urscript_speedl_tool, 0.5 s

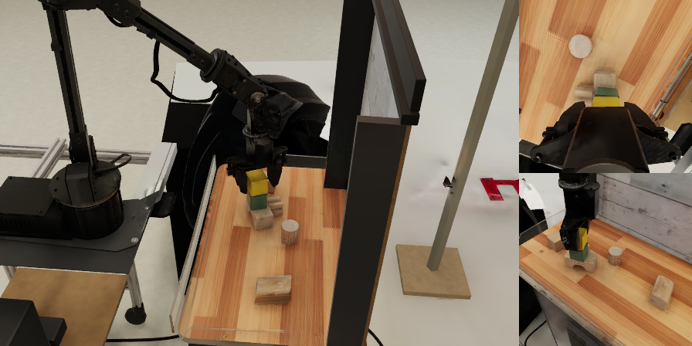R -1 533 673, 1 100 0, -94 1 -34, 45. Camera 613, 0 61 79, 100 -1 0

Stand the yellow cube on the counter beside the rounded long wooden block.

speedl(in_tool([0.002, -0.003, -0.028, -0.02, 0.00, -0.01]), a=5)
rq_move(189)
